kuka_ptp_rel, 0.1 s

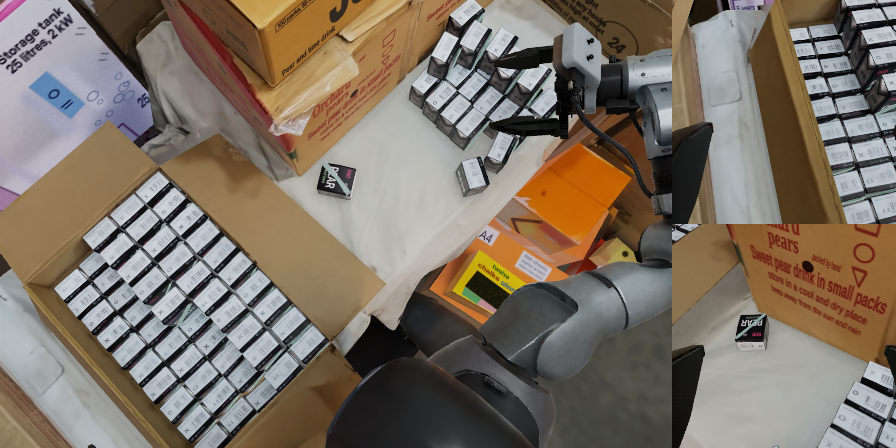R joints 39 -64 -64 12 58 20 82, 172 -369 243, 77 49 -41, 48 -87 -14, 82. L joints -22 84 42 -9 -60 84 -36, 286 289 259, 75 -30 -59, -34 -94 5, 82. Camera 155 -19 854, 12 -15 -98, -78 -63 0

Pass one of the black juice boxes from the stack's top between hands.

R: PTP_REL {A1 0.18, A2 1.32, A3 4.17, A4 4.31, A5 2.77, A6 -5.49, A7 -0.66}
